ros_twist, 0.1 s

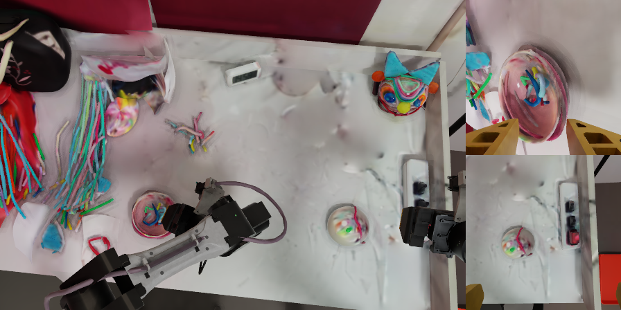R 274 -355 307, 44 -1 -90, -2 -100 0, 94. L 268 109 76, 28 58 -76, -18 -75 -64, 34. Camera 134 -20 1061, 28 3 -96, 9 -100 0

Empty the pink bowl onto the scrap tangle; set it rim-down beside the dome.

right_twist: {linear: {x: 0.000, y: 0.000, z: 0.000}, angular: {x: 0.00, y: 0.00, z: 0.00}}
right_gripper: {position: 0.094}
left_twist: {linear: {x: 0.002, y: -0.004, z: -0.066}, angular: {x: -0.14, y: -0.05, z: 0.05}}
left_gripper: {position: 0.033}
